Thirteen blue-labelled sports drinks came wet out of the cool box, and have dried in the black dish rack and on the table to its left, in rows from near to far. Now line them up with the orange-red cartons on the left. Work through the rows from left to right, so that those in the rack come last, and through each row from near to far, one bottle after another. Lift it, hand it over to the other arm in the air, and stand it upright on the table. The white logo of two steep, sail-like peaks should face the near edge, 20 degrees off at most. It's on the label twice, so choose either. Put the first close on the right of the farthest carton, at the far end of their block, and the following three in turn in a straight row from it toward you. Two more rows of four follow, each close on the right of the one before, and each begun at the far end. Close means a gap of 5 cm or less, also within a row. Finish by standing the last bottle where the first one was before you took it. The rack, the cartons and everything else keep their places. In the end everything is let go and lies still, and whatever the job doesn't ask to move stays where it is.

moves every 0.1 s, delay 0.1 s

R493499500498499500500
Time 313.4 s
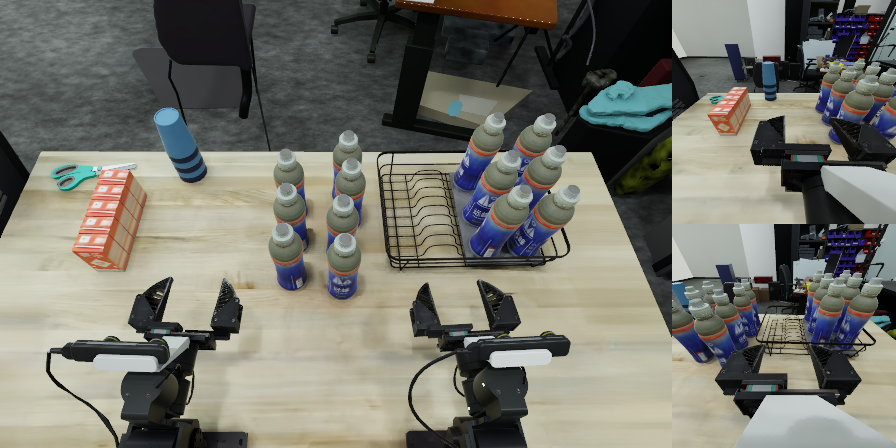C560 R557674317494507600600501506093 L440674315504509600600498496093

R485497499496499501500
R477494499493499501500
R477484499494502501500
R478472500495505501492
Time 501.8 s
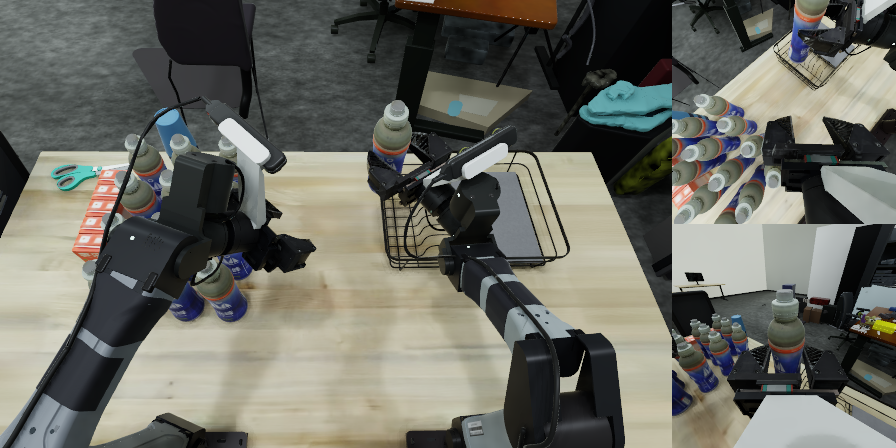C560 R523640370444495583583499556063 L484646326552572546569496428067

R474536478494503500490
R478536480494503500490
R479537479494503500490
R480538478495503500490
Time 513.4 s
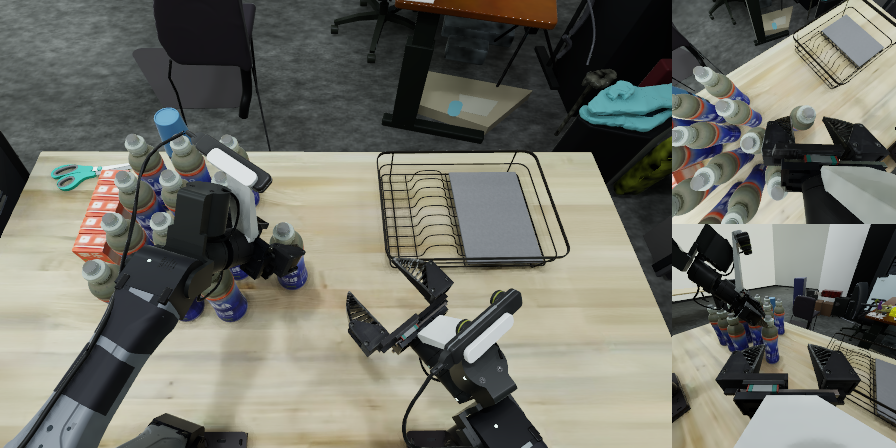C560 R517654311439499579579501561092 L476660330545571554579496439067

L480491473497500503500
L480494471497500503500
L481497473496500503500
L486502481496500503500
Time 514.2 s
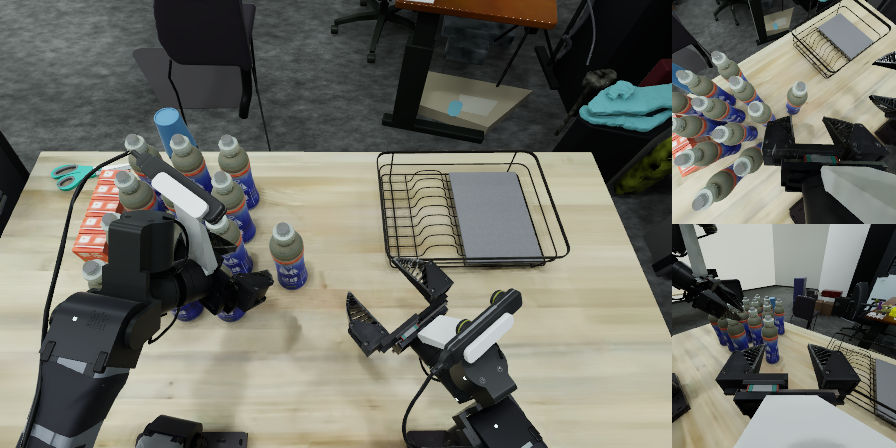C560 R517654311439499579579501561092 L466651313545570555579497439067

L492508489494500502500
L493509491494499502500
L494509492494499502500
L493509492494499502500
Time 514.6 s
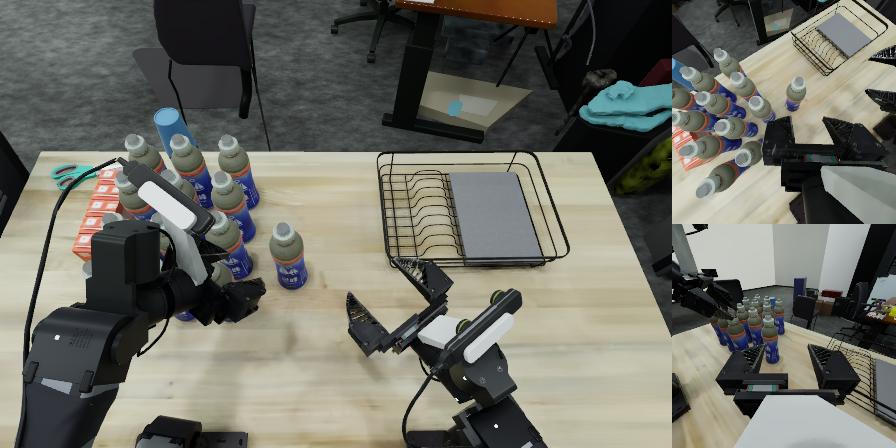C560 R517654311439499579579501561092 L464650310545570556579498439067

L493510492493499503500
L494509493493500503500
L495509496494500502500
L496510498494499502500
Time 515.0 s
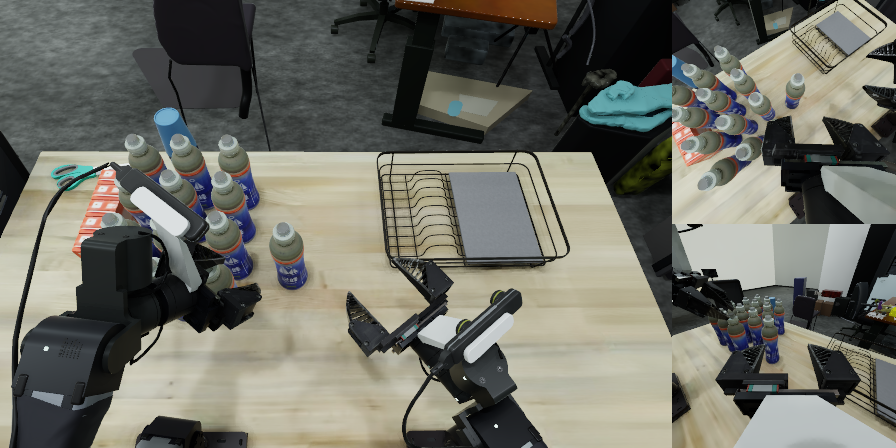C560 R517654311439499579579501561092 L463649308545570555579498439067

L497512498494499502500
L498513499493499502500
L498513499493499502500
L498514499492499502500
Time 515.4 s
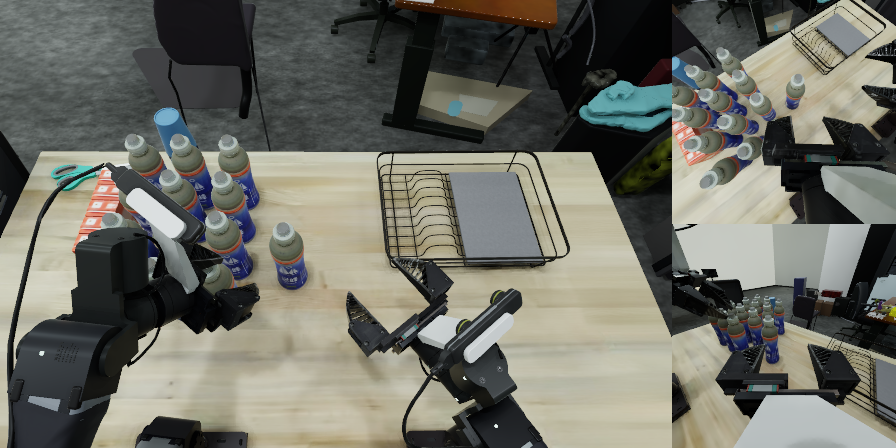C560 R517654311439499579579501561092 L462649307545570556579498439067

L498511500494499502500
L498507501496499502500
L498504501
L499502501
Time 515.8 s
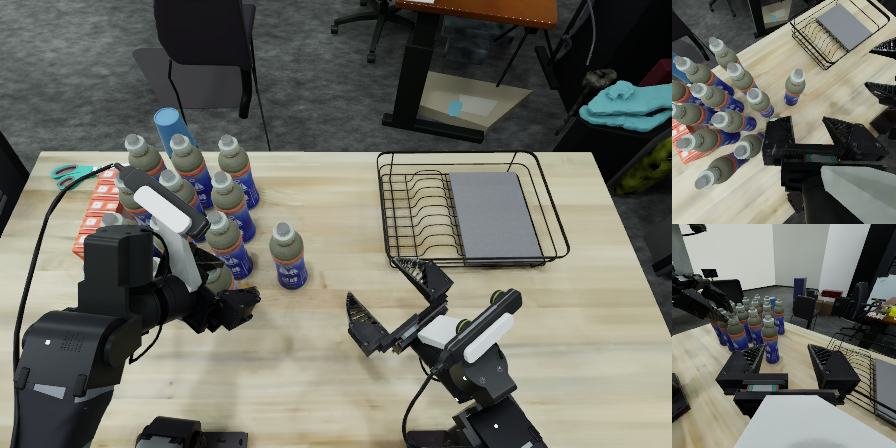C560 R517654311439499579579501561092 L462652307544574552579496439067

hold
hold
hold
hold
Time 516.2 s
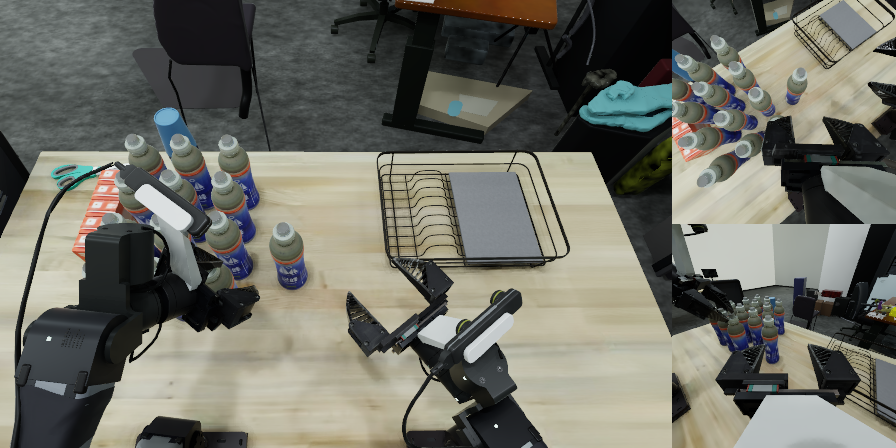C560 R517654311439499579579501561092 L461652307542574552580496440067

hold
hold
hold
hold
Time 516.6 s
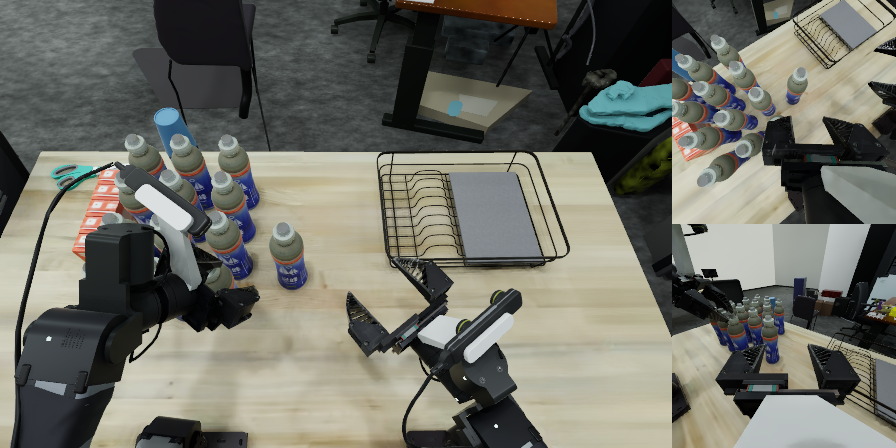C560 R517654311439499579579501561092 L461652307542574552580496440067

hold
hold
hold
hold
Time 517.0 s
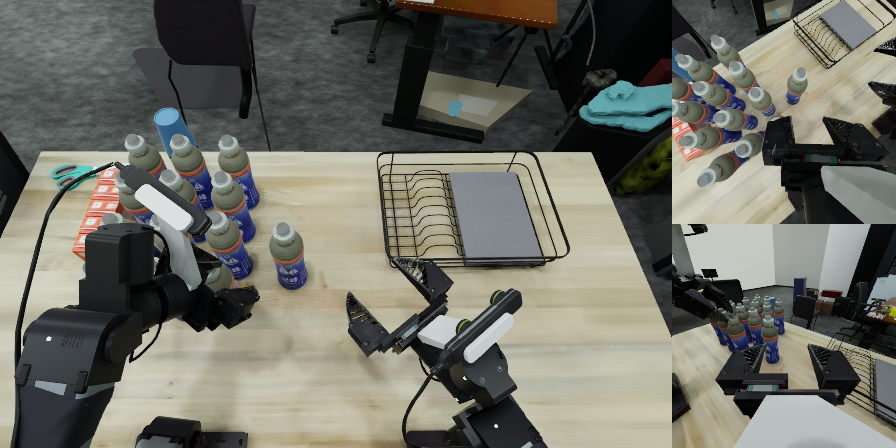C560 R517654311439499579579501561092 L461652307542574552580496440067

hold
hold
hold
hold
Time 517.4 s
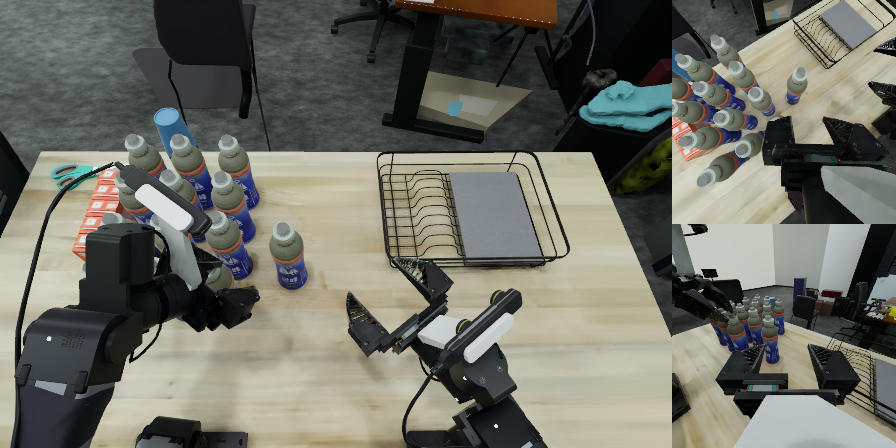C560 R517654311439499579579501561092 L461652307542574552580496440067

done
